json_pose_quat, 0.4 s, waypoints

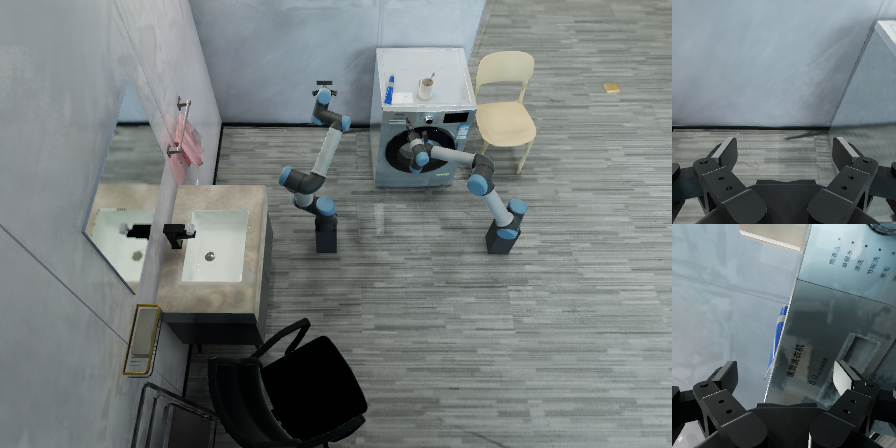R 409 101 821, 96 27 6, 13 -23 -97, 85. L 499 603 983, 76 0 -64, 1 -100 0, 85. Camera -1782 527 3286, 51 0 -86, 1 -100 0
{"right": {"position": [0.409, 0.101, 0.821], "rotation": [0.520, -0.593, 0.341, -0.512], "gripper": 0.085}, "left": {"position": [0.499, 0.603, 0.983], "rotation": [0.001, -0.907, -0.004, -0.422], "gripper": 0.085}}

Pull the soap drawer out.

{"right": {"position": [0.439, 0.121, 0.787], "rotation": [0.585, -0.509, 0.413, -0.478]}, "left": {"rotation": [0.002, -0.907, -0.004, -0.422]}}
